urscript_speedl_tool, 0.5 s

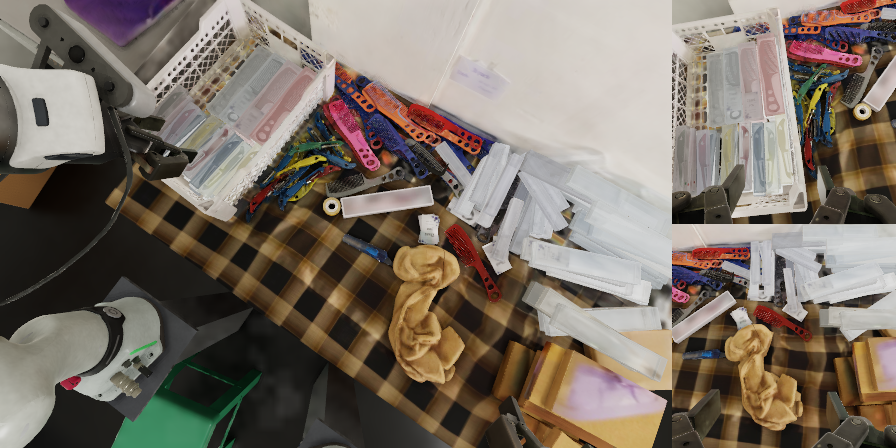R 228 376 -160, 23 89 39, 86 0 -52, 87. L -236 426 197, 25 92 32, 72 4 -69, 65. Camera 755, 0 99 17, 100 0 0

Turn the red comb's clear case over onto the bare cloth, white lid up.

speedl(in_tool([0.000, 0.000, 0.000, 0.00, 0.00, 0.00]), a=5) # right
rq_move(1) # right
speedl(in_tool([0.113, 0.176, 0.186, -0.10, -0.23, 0.42]), a=5) # left
rq_move(67) # left
